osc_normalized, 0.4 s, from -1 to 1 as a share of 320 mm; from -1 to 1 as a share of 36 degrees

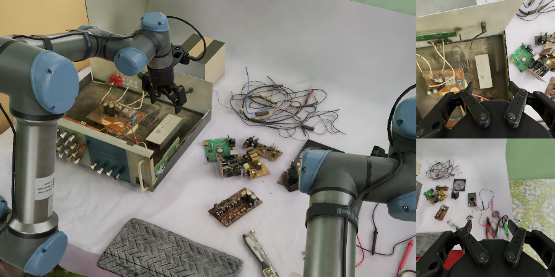R 370 -467 401, 45 -1 -89, -2 -100 0, 87. L 614 263 139, 6 -4 -100, -13 -99 3, 87. Camera -581 -507 1307, 65 34 -68, 46 -89 0

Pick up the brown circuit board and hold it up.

[0.000, 0.000, 0.000, 0.000, 0.000, 0.000, -0.99, -0.063, -0.105, 0.096, -0.085, -0.172, -0.390, -0.99]
